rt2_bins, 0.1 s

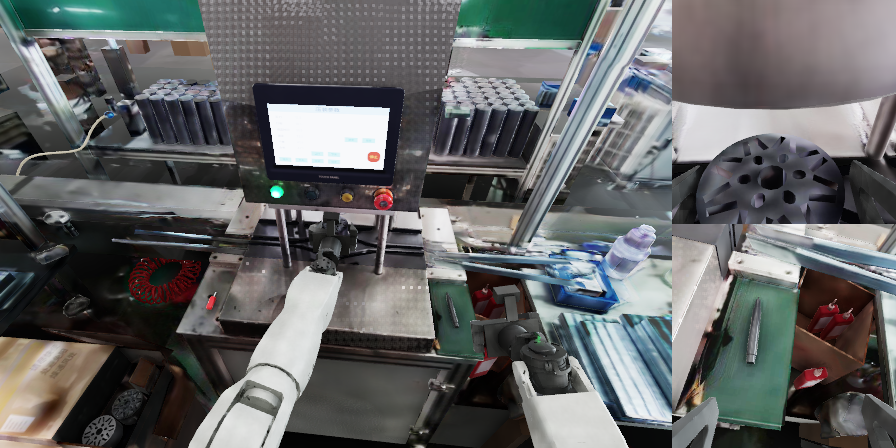R 554 -297 80, 78 -9 -62, 2 -99 17, 89. L 881 54 80, 98 -16 -10, -17 -99 0, 89. Base. Camera 156 60 742, 74 -1 -67, -1 -100 0

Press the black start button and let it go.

0 128 128 128 128 128 128 2 117 130 129 128 129 129 0 128 128 128
